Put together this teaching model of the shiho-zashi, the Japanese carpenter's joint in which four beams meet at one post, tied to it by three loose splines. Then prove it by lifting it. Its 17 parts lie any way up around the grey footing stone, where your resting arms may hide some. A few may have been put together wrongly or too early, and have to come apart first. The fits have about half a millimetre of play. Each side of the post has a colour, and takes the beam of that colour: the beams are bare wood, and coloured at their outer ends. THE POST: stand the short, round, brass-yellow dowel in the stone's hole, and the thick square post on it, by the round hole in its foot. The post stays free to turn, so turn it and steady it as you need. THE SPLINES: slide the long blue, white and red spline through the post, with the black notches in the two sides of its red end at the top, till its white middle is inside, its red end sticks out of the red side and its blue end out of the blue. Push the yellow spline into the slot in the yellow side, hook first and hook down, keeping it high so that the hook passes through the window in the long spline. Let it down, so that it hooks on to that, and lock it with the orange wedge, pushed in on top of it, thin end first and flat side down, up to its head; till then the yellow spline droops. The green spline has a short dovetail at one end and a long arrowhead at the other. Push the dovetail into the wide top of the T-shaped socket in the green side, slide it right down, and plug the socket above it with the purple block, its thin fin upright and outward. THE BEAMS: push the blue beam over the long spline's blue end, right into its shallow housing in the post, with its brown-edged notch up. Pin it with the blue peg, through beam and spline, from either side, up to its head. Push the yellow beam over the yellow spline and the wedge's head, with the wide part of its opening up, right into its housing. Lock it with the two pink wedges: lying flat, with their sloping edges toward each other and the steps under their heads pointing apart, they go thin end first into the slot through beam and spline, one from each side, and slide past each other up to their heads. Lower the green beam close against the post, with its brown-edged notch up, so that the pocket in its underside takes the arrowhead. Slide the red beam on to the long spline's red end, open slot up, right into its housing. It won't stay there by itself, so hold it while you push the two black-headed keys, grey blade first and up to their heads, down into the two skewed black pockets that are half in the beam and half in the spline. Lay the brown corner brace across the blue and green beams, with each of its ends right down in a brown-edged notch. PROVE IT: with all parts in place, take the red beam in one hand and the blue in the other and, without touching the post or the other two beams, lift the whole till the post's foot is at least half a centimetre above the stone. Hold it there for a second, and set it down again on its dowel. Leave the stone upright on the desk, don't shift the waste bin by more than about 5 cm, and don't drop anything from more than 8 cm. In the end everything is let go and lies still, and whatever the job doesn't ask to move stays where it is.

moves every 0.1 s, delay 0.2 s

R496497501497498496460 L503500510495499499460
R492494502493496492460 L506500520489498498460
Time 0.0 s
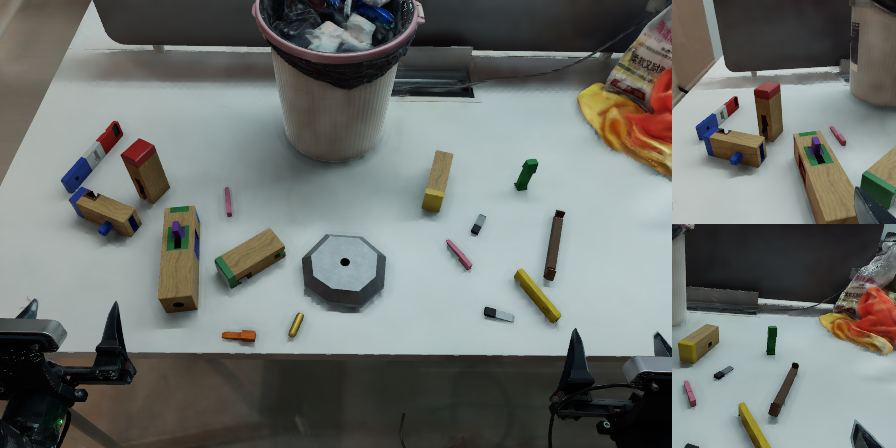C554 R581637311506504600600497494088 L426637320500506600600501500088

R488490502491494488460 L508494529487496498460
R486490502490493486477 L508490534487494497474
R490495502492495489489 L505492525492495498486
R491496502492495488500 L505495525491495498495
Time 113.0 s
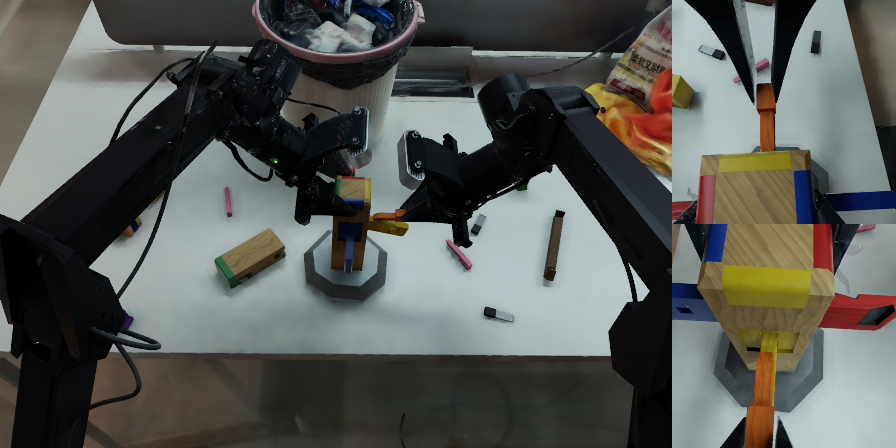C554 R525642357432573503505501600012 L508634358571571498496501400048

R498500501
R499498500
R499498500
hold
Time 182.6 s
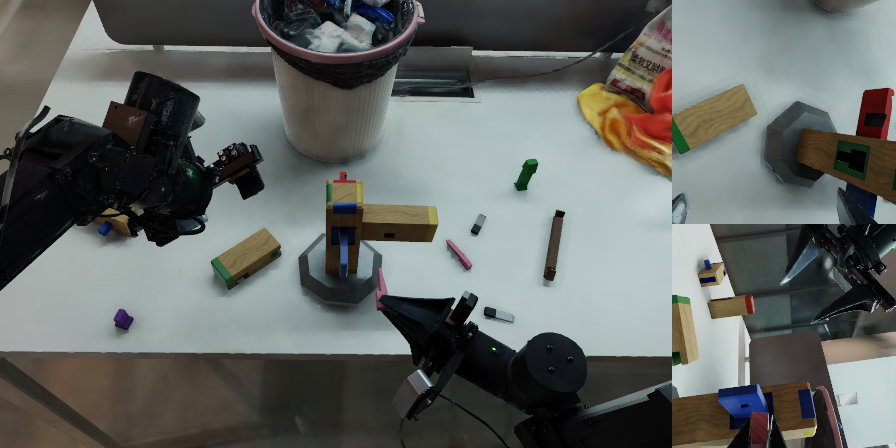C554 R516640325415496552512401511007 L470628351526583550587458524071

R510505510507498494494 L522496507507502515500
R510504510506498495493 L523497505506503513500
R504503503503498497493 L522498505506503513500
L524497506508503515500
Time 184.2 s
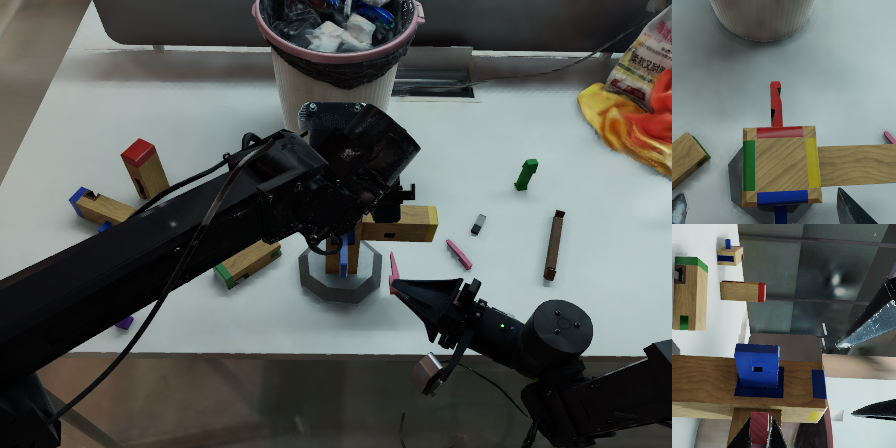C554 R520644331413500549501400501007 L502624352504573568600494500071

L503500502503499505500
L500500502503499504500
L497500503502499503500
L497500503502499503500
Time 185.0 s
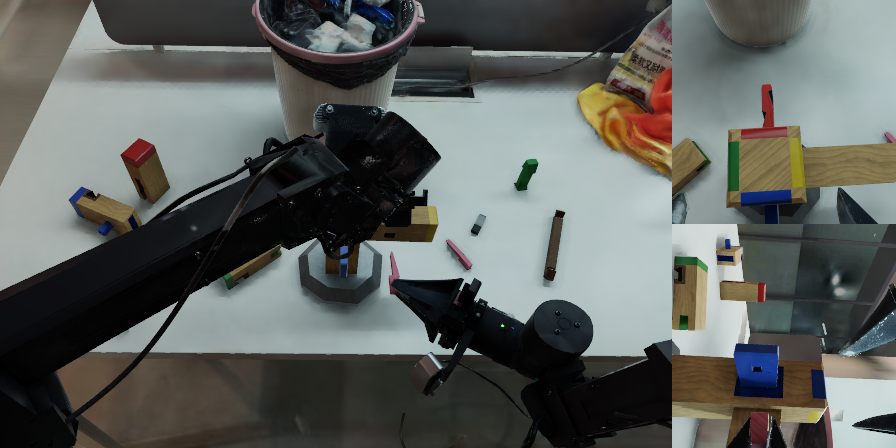C554 R520644331413500549501400501007 L504623351501571570600499499071

hold
hold
hold
R500503505 L500508505
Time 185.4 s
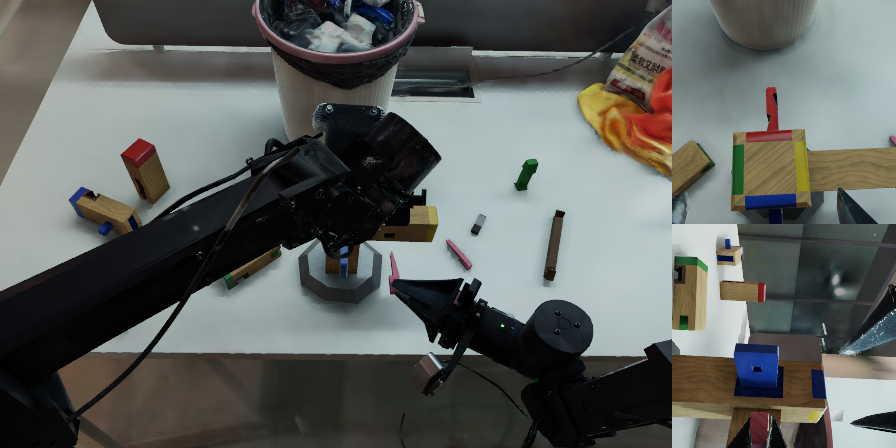C554 R520644331413500549501400501007 L504623352500571571600500500071

R499506510500500502493 L501515509
R499505509 L501514508
R500502507 L500511507
R500501506 L501509506
R500503506501501502493 L501511506500501500500
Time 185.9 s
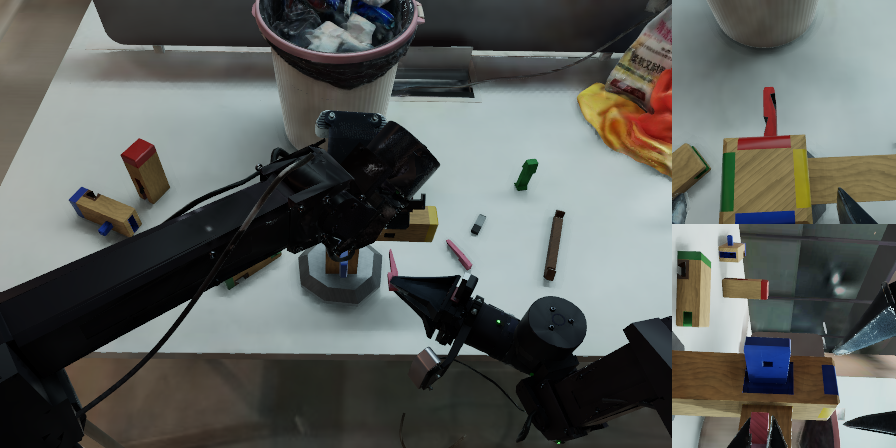C554 R520646333413499549501400501007 L504628354499570571600500501071

R499502505 L501510505
R499501505 L501508504
R499501506 L501507504
R500503507 L501508504
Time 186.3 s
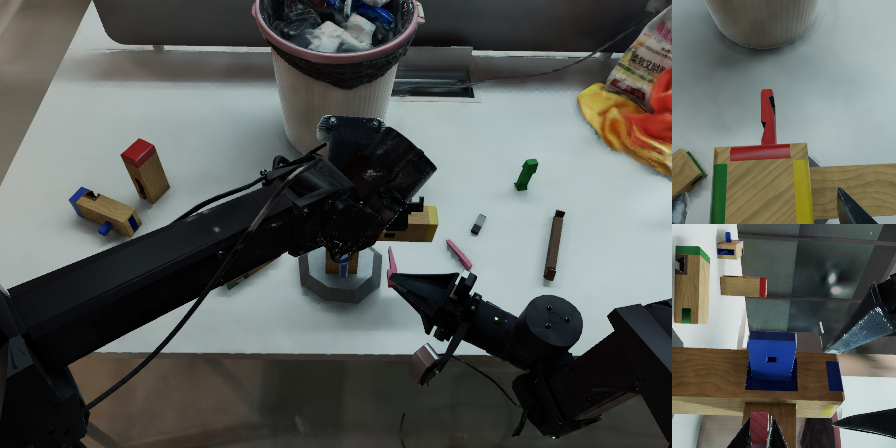C554 R520647335413498550503400500007 L504631356499570572600501500071

R500503507500501502493 L501509504
R500502505 L501507503
R500500503 L501504501
R500499502 L501502500
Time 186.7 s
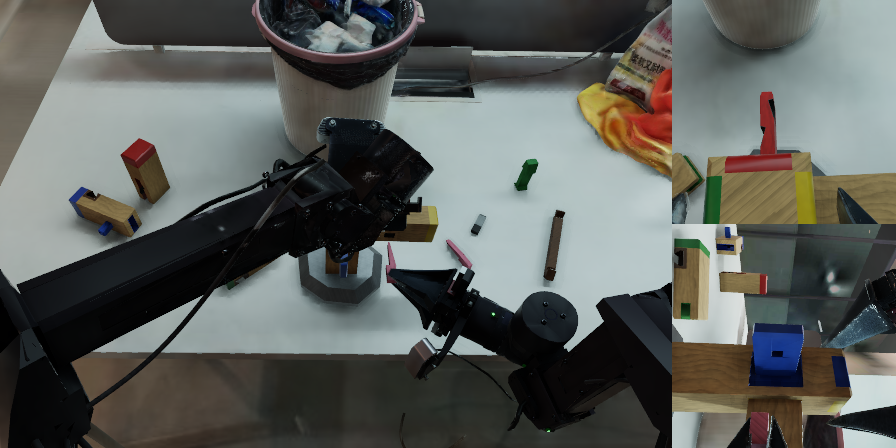C554 R520648337413497550503400500007 L504633357499570572600501500071

hold
L501502499
L501501499499500500463
L501500500500500500463
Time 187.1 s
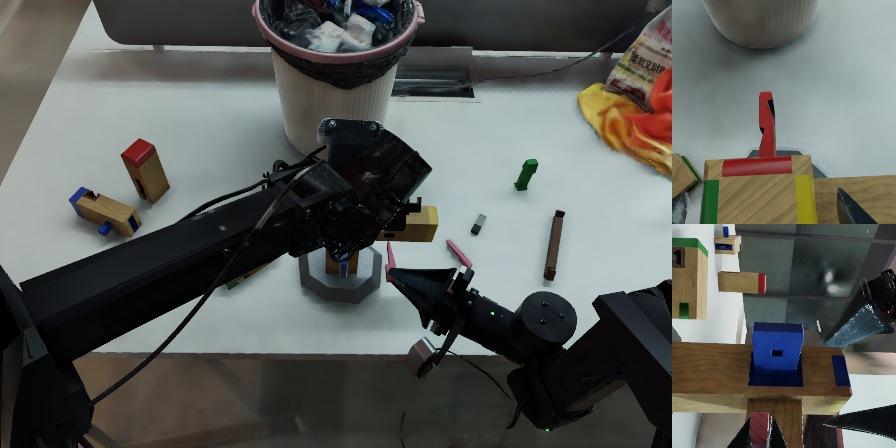C554 R520648337413496550504400499007 L504634358500570572600501500071

L500500500500500500476
L499500500500500500487
L500500500500500500487
L500500500500500500487
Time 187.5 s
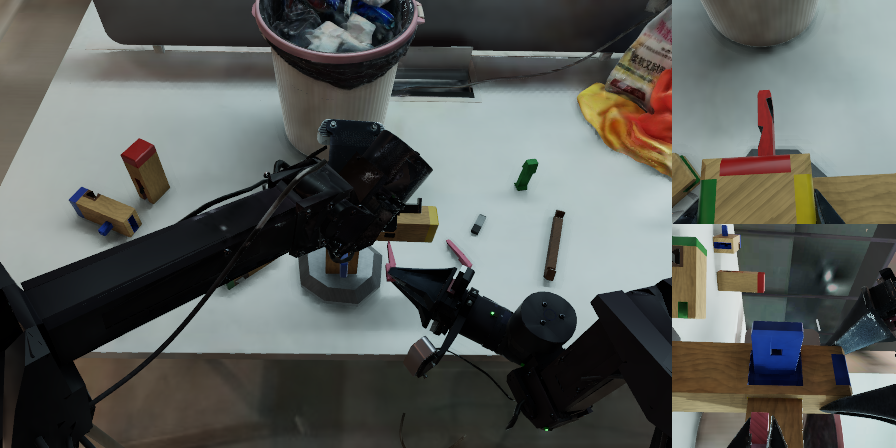C554 R520648338414496550504400499007 L505634358500570571600501500048

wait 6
R500500503
R500500505
R500501506
R500502505
R501503504
R501502503
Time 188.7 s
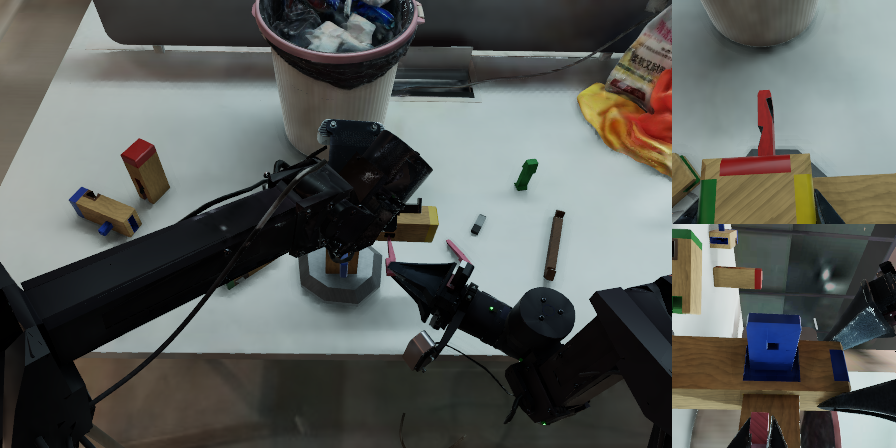C554 R520647340414495551505400498007 L505634358500570571600501500048

R500502503
R500502504
R500502502
hold
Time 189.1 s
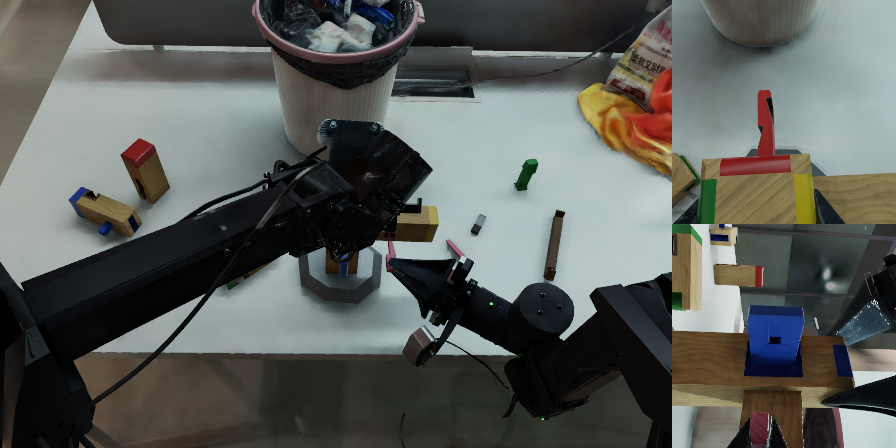C554 R520648341414495551505400499007 L505634358500570571600501500048

hold
hold
R501501504
R501500508
R501500510
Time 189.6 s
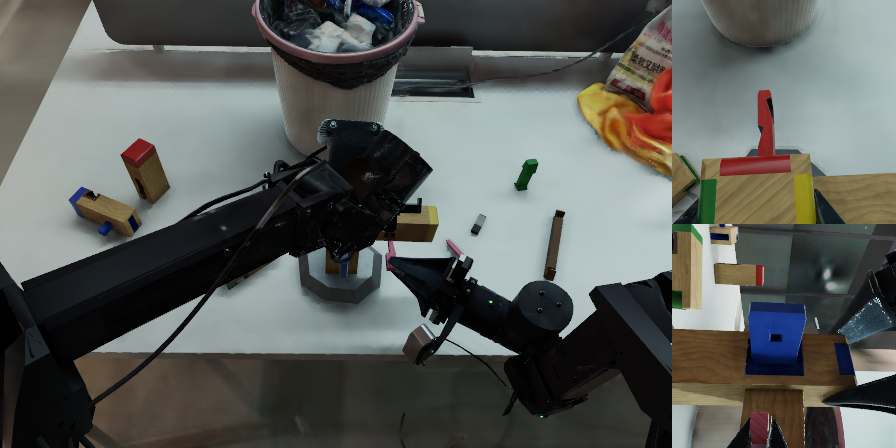C554 R520648342414495550505400499007 L505634358500570571600501500048

R501500510
R501500510
R501501509
R500500506
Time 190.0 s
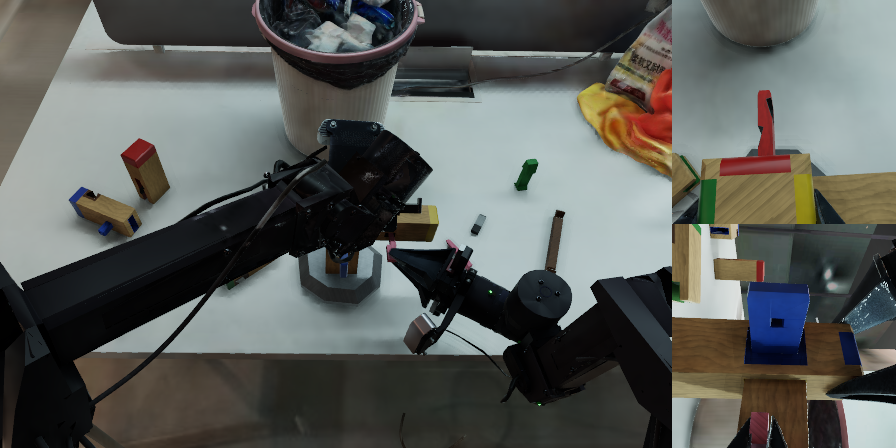C554 R521648346414496550504400499007 L505634358500570571600501500048

R500500505
R501500506
R501500507
R501500507
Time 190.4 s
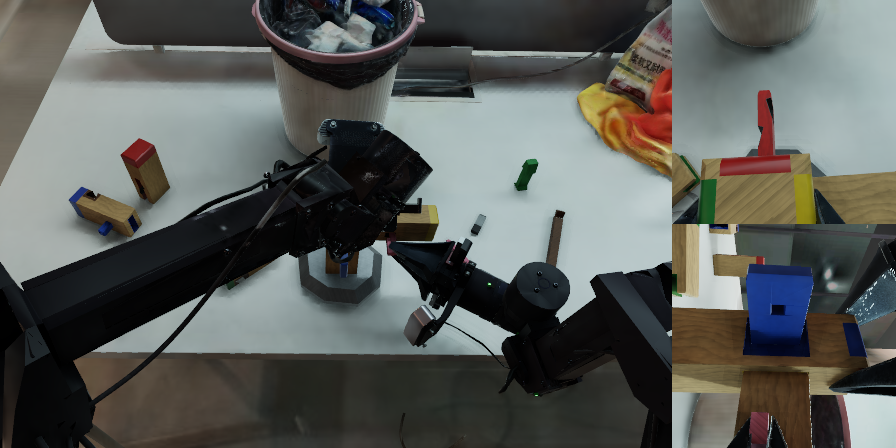C554 R521648348414496550505400499007 L505634358500570571600501500048

R501500505
R501500502
hold
hold
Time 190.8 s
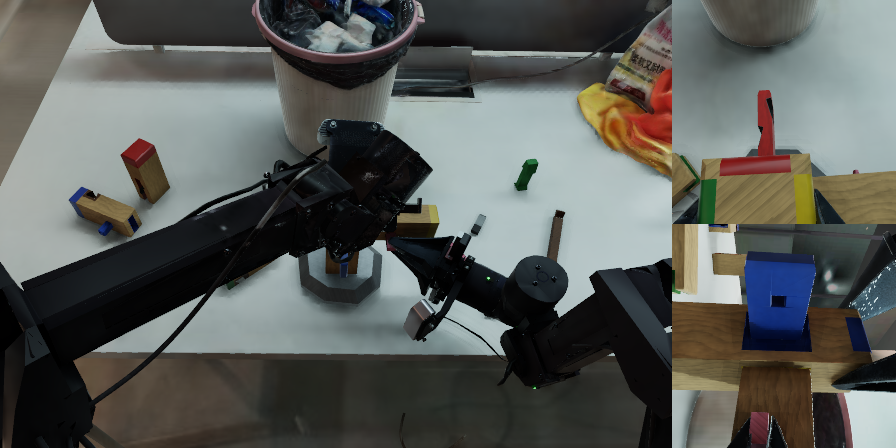C554 R521648350413496550504400499007 L505634358500570571600501500048

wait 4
R501500502500499500493
R501501503
R501501504501499500493
R501501505501499500493
R502500504
